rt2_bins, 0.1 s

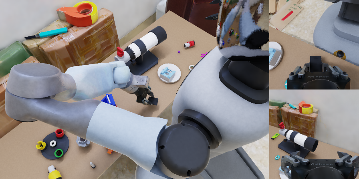R 304 -436 773, 75 34 -58, 41 -91 1, 103. L 258 -45 514, -29 -41 -86, -49 84 -23, 34. Camera -15 357 1415, 36 -37 -86, -72 -70 0

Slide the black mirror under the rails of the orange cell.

0 127 127 127 128 129 128 0 130 128 129 121 118 121 255
